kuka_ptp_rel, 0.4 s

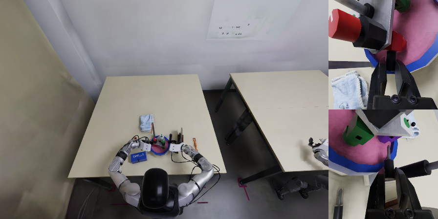R joints -76 -66 89 8 39 -14 12, 371 -80 101, 57 69 -45, 74 -20 64, 13. L joints -72 62 -71 21 -22 -22 -42, 359 74 103, 34 -70 -63, -76 19 -62, 13. Camera -65 -41 1072, 62 1 -79, 0 -100 -2

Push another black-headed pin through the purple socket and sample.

R: PTP_REL {A1 0.54, A2 2.68, A3 -0.49, A4 3.74, A5 -0.02, A6 -2.50, A7 0.62}
R: GRIP(0.0)
L: GRIP(0.0)
